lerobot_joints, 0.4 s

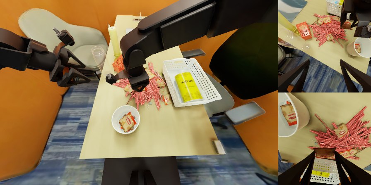R joints -98 8 113 -101 -88 18 71, 447 21 123, -1 -9 -100, 94 33 -4, 53. L joints 67 -75 -73 119 82 -18 -50, 464 226 187, 29 -55 -79, -88 -47 1, 82. Torso joints 120. Base. Camera 221 24 444, 51 -2 -86, -2 -100 1
{"right_j1.pos": -97.9, "right_j2.pos": 8.3, "right_j3.pos": 113.2, "right_j4.pos": -101.0, "right_j5.pos": -88.4, "right_j6.pos": 18.3, "right_j7.pos": 71.2, "right_grip.pos": 53, "left_j1.pos": 67.3, "left_j2.pos": -74.7, "left_j3.pos": -73.3, "left_j4.pos": 119.3, "left_j5.pos": 82.0, "left_j6.pos": -18.0, "left_j7.pos": -50.1, "left_grip.pos": 82, "t1.pos": 119.9, "forward.pos": 0.0, "left.pos": 0.0, "turn_left.pos": 0.0}

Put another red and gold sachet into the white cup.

{"right_j1.pos": -98.8, "right_j2.pos": 4.8, "right_j3.pos": 112.9, "right_j4.pos": -108.1, "right_j5.pos": -87.8, "right_j6.pos": 12.8, "right_j7.pos": 69.4, "right_grip.pos": 50, "left_j1.pos": 67.3, "left_j2.pos": -74.7, "left_j3.pos": -73.3, "left_j4.pos": 119.3, "left_j5.pos": 82.0, "left_j6.pos": -18.0, "left_j7.pos": -50.1, "left_grip.pos": 82, "t1.pos": 119.9, "forward.pos": 0.0, "left.pos": 0.0, "turn_left.pos": 0.0}
